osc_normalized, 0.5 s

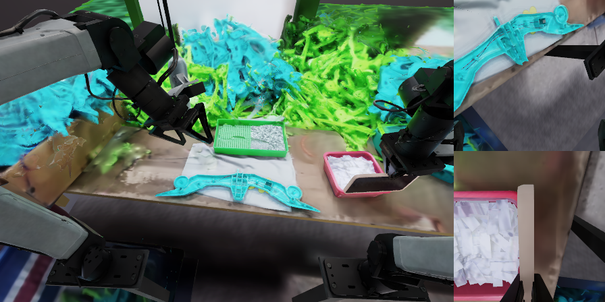R 194 -370 141, 0 -15 -99, -100 -8 2, 9. L 218 93 221, -8 -57 -82, -43 -72 54, 97. Camera -96 2 553, 64 3 -76, 4 -100 -1

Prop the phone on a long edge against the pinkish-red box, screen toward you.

[-0.001, -0.002, -0.005, 0.008, 0.007, -0.003, 1.00, 0.000, 0.000, 0.000, -0.003, 0.003, 0.000, -1.00]
